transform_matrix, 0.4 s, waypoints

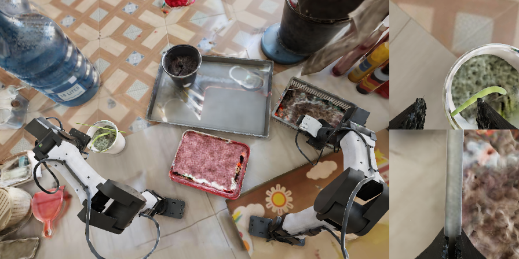R 386 -296 76, 35 37 -86, 91 -37 21, 6. L 159 539 186, 21 36 -91, 95 -28 10, 44. Camera 51 19 891, 32 14 -94, 19 -98 -9
right matrix: 0.236 0.906 0.351 0.386 0.854 -0.366 0.369 -0.296 0.463 0.212 -0.861 0.076; gripper: 0.006
left matrix: 0.220 0.954 0.206 0.159 0.888 -0.283 0.363 0.539 0.405 0.102 -0.909 0.186; gripper: 0.044

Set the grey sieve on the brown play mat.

right matrix: 0.194 0.904 0.380 0.395 0.878 -0.333 0.344 -0.325 0.438 0.267 -0.859 0.056; gripper: 0.000
left matrix: 0.220 0.954 0.203 0.160 0.888 -0.282 0.363 0.539 0.404 0.101 -0.909 0.186
